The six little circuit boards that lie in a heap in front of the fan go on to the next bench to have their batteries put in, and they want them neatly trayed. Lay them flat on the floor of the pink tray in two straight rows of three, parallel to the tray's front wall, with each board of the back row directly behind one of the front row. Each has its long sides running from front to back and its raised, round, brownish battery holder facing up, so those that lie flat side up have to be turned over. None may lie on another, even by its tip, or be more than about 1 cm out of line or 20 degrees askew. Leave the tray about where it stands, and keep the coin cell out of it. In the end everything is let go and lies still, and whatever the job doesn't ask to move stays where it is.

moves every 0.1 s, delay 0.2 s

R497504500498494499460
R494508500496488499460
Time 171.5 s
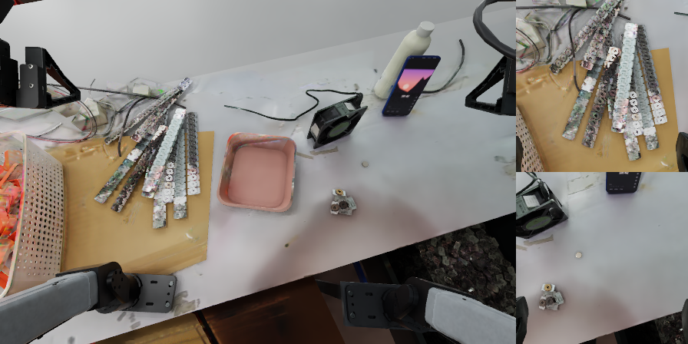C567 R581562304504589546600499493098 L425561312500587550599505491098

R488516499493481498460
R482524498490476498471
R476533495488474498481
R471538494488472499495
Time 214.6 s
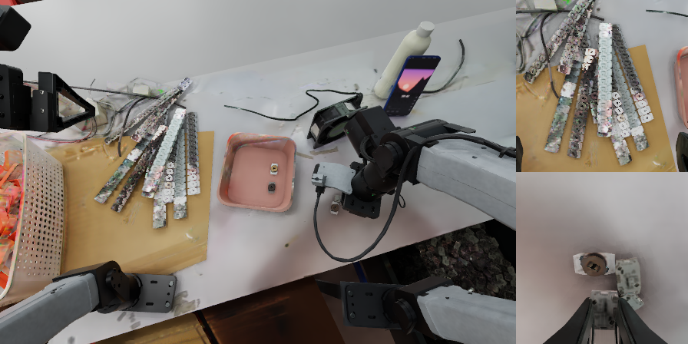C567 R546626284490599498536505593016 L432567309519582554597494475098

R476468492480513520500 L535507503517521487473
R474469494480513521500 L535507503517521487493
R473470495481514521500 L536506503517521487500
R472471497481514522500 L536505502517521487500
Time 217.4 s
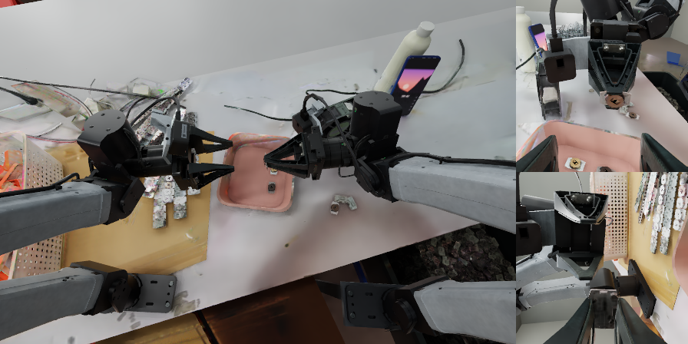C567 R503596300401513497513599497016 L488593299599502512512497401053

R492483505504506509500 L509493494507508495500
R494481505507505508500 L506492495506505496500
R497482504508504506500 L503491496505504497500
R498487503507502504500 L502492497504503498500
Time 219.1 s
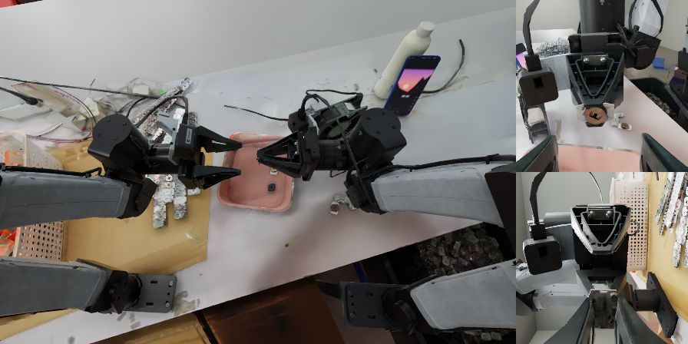C567 R501592301400503503503600497016 L493591296600495501501504400053

L512502506498497501500
L509503506498497501500
L509503506498497501500
L507503505498497501500
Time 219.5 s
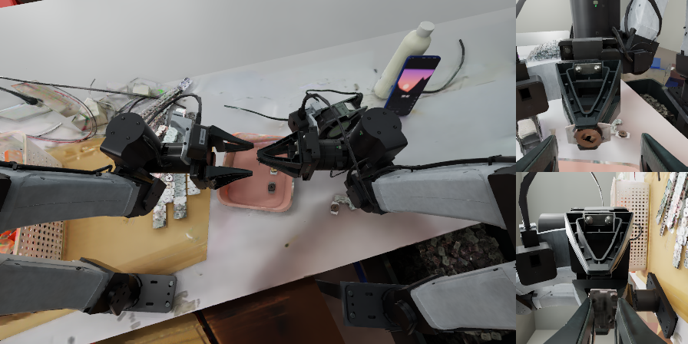C567 R501592301400503503503600498016 L497590296600495500500505400053

L506503505498497501500
L505503505498497501500
L505503504498497501500
L504503504499497501500
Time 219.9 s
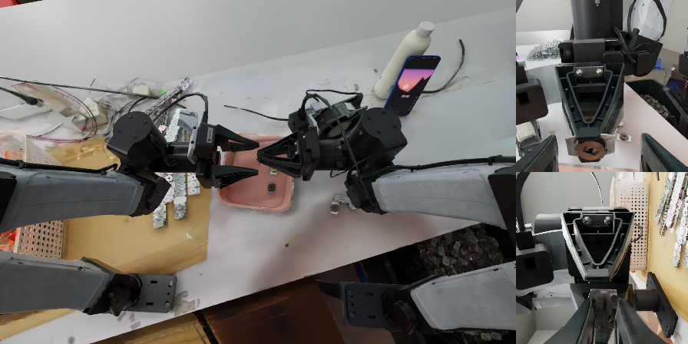C567 R501592301400503503503600497016 L499590296600495501501504400053

L503502504
L501502504
L501502504
L500502503
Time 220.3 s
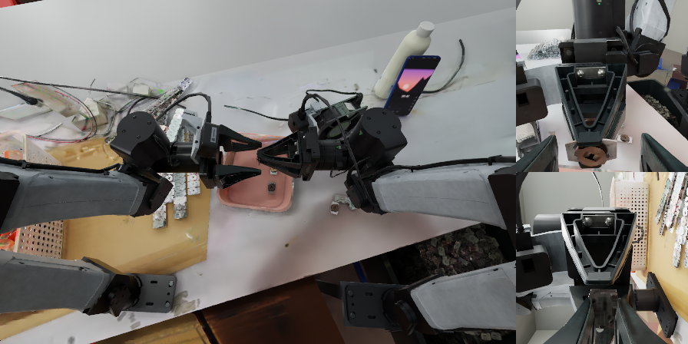C567 R501592301400503503503600497016 L500590297600496501502503400053

L500502503499498500472
L500502502499499500472
L500501501500499500486
hold
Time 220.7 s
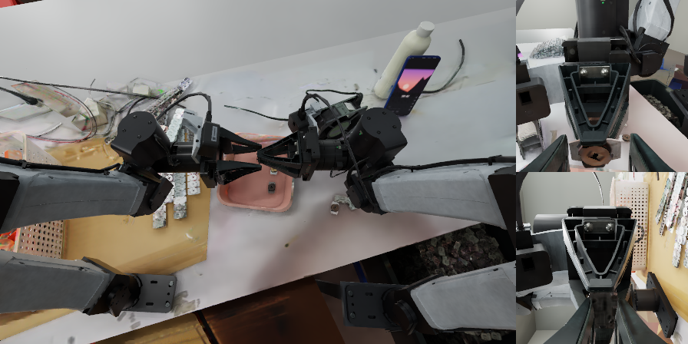C567 R501592301400504503503600497016 L500591297600496503503503400029

hold
hold
L500500500500500500506
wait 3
R500500501500500500515
R500500501500500500515
R500500501500500500510
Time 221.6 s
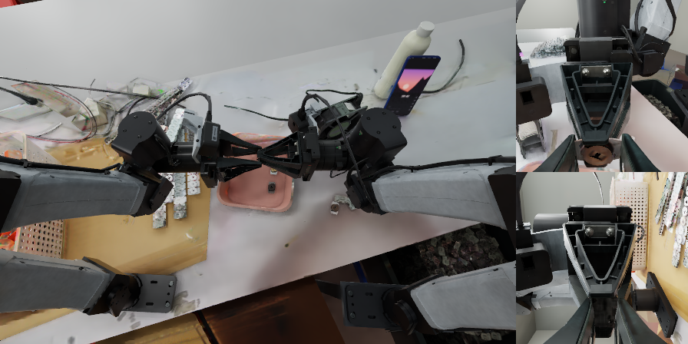C567 R501592301400504503504600497020 L500591297600496503503503400029

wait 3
R503500500 L498500499
R507500500 L495501499
R515501500499500494500 L491502501500501506500
R521502498498501488500 L487504501501502512500
R528505496498502482500 L483505504502502519500
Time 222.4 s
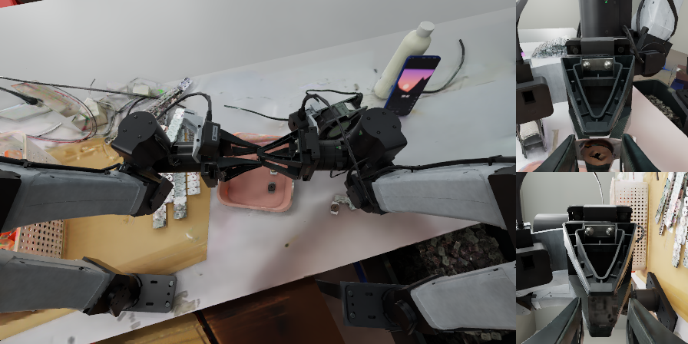C567 R502592301400505503505600497030 L500592297600497503503502400029

R530512494496502477500 L481510505501503523500
R533526489491502473500 L481524503497503527500
R537534484487503470500 L481536500493504530500
R540533480487503468500 L481537499494503531500
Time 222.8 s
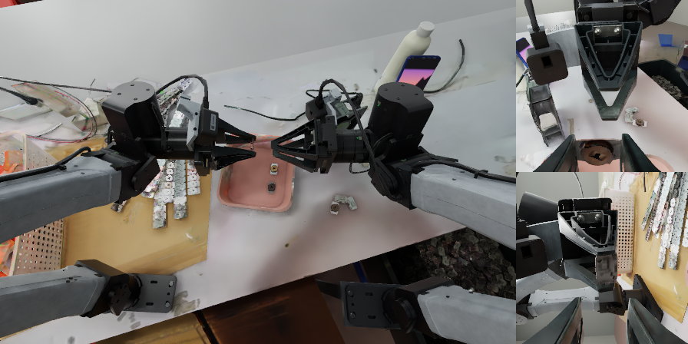C567 R508588303402519508519598501030 L498589302599513503502512401029

R542530476489503467500 L482537499495503532500
R541529473489502467500 L482538497495503531500
R539530471489501468500 L484536497495503531500
R536530472489501469500 L486532498496503530500
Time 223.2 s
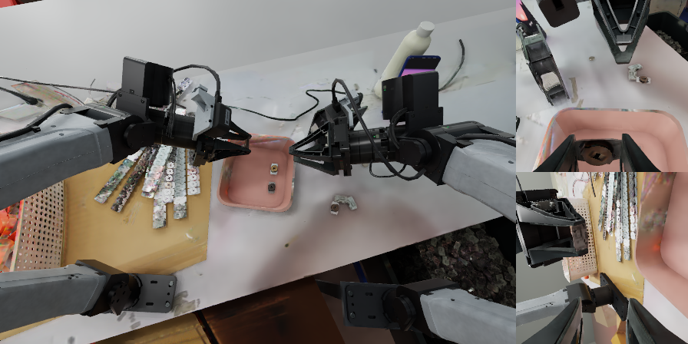C567 R519595300414549511548587492030 L495598306590544502497511401029

R535528475491502470500 L488528499497503529500
R534526478492502471500 L489527499498503528500
R534525481493503472500 L489526500498502528500
R533525483493503472500 L489526501498501528500
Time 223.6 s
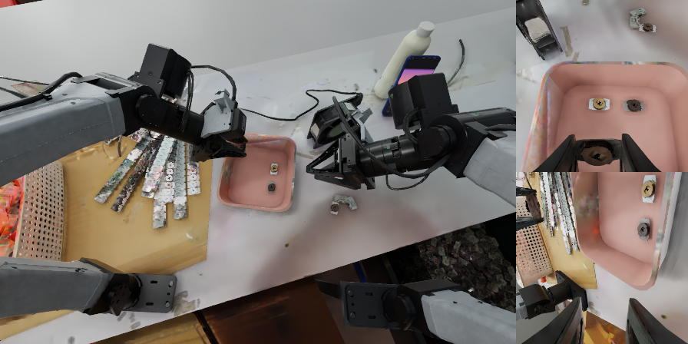C567 R527602295429570509568572486030 L495605308577564500491510401029

R531526483493503472500 L489525502499501528500
R529528483493504472500 L489525502499501529500
R527530483493504472500 L488525501499501529500
R526533483492505472500 L488524500499501529500
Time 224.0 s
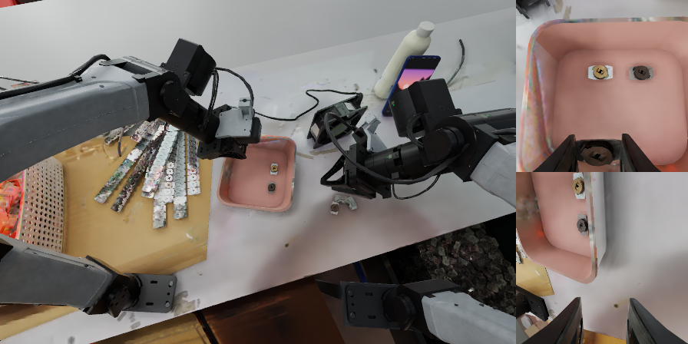C567 R534610292450586508584551482030 L495612310557582499486509401029

R525534483492506472500 L487523499499500527500
R521527486493506478500 L487516498498499521500
R518526489493506481500 L487514497498498518500
R515525491493506483500 L488511497498498517500
